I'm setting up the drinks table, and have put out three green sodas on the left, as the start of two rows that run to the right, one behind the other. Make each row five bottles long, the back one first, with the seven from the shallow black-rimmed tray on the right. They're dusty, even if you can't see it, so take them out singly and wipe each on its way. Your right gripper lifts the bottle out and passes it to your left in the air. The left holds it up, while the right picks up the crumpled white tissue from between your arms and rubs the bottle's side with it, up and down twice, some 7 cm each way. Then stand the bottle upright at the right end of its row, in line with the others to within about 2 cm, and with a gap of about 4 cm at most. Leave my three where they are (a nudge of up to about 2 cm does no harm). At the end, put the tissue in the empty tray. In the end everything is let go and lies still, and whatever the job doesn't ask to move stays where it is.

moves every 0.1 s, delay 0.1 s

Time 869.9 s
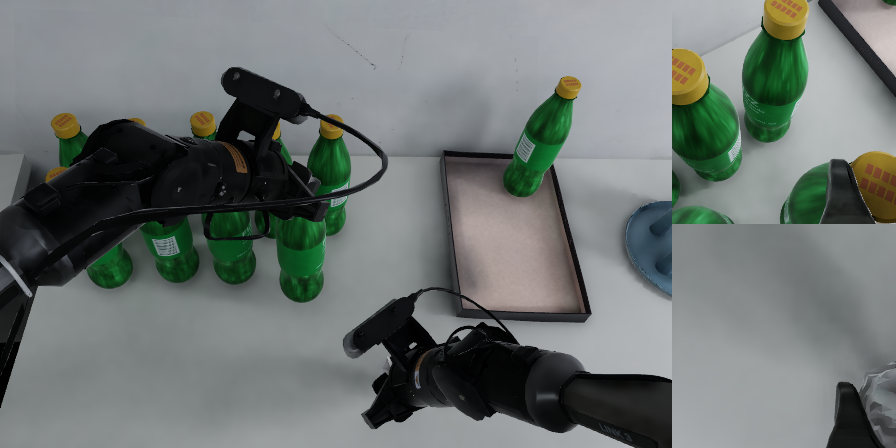C556 R526674307480595525577500563033 L497619347545572553582491443028

R500507502501501501514 L493494516505499501490
R500502503501501501513 L494492509504500501490
R500500502501501501507 L495491505504500501490
R500500502 L495491505503500501490
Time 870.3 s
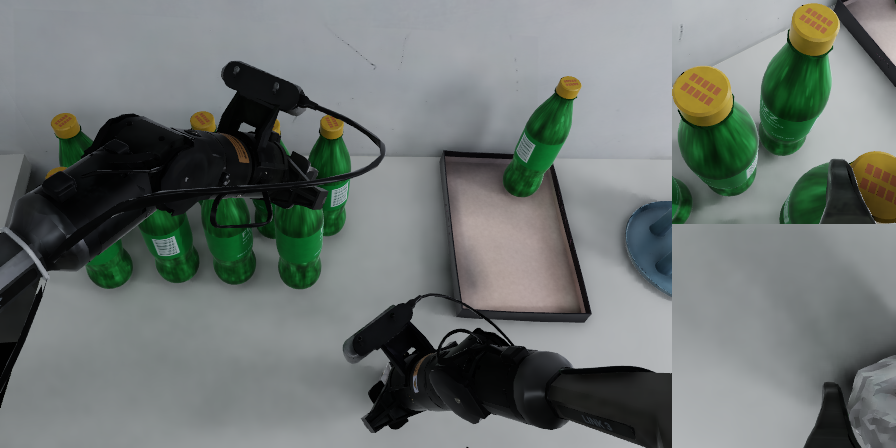C556 R527677307480595524577500563045 L497620351544571555582492444028

R500500502 L495491504503500501490
R500500502 L495491504503500501490
R500499502501501501522 L494493503
R500498501500501501521 L495495502
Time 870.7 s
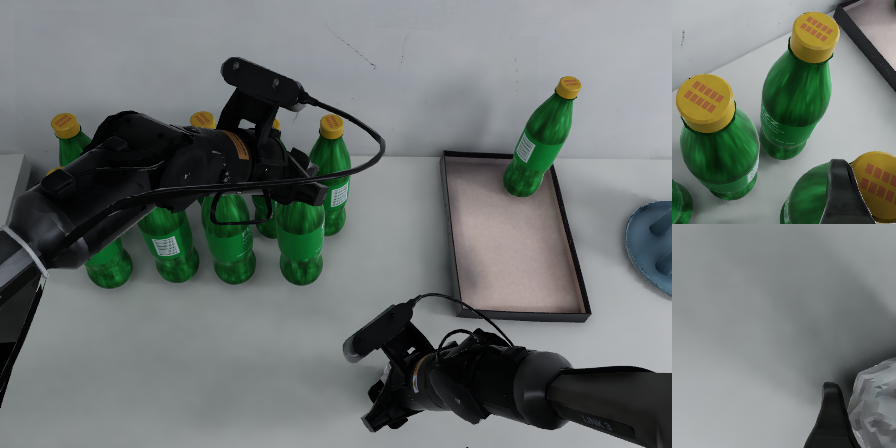C556 R527677308480595525577500563050 L497619352545570555582492444028

R502482499500500500514 L496496501
R503466496500500500505 L498497500
R503470496 L499497499
R501482498 L500498499
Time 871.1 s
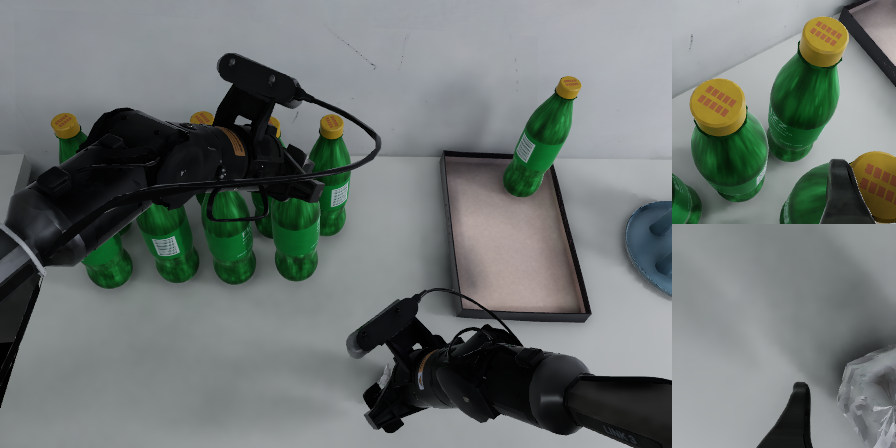C556 R527672307480595525578500563069 L496619353544570556583493444028

R499492500
R498494501
R498494501
R498494501
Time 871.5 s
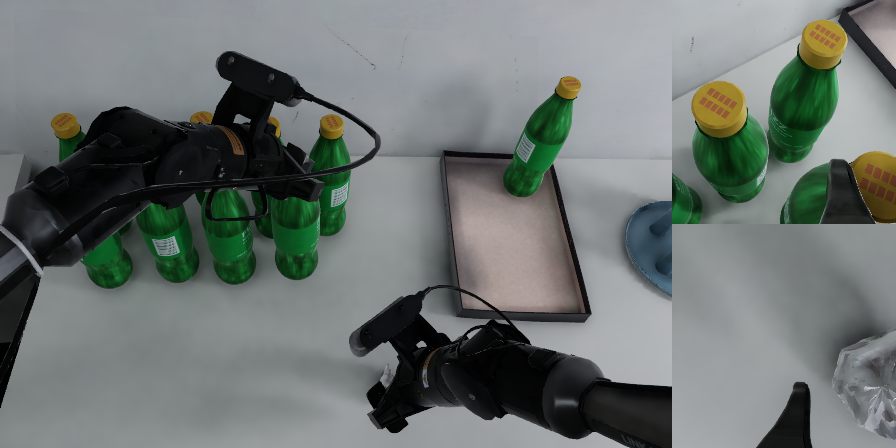C556 R528670307480595525578500563069 L495618353544570556583493444028

R498496501
R499498500
hold
hold
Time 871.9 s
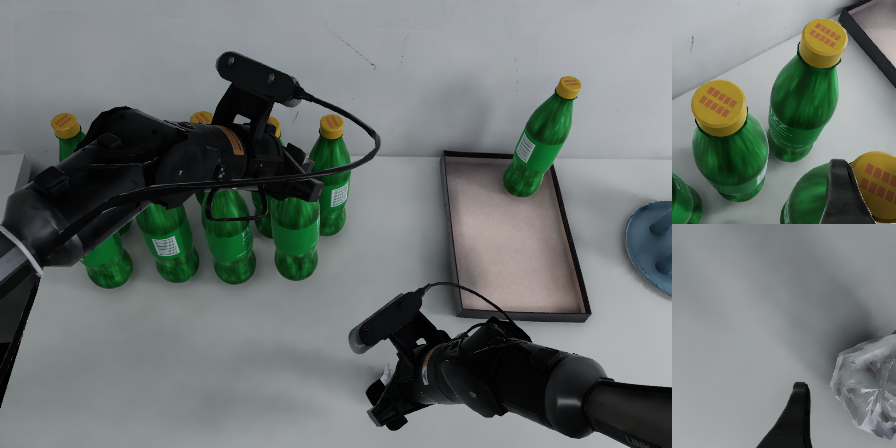C556 R528669307480595525578500563069 L495618352544570556583493444028

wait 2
R500496513503503503500 L497507503501499500490
R500493527507506505500 L493515506501498501490
R504486551514512509500 L494519506
R506481570519515512500 L495522505
R514477578522517513495 L497518504
